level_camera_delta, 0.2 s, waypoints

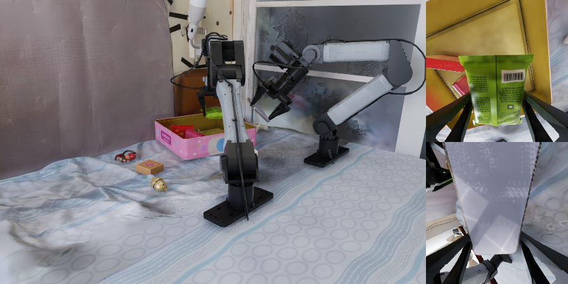R 162 298 1171, -66 75 -4, 75 66 1, 76. L 7 331 1269, -1 100 9, 98 -1 19, 78. Camera 455, 0 33 94, 100 0 0

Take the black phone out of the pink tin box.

R499489501502500505459 L501543510499482501497
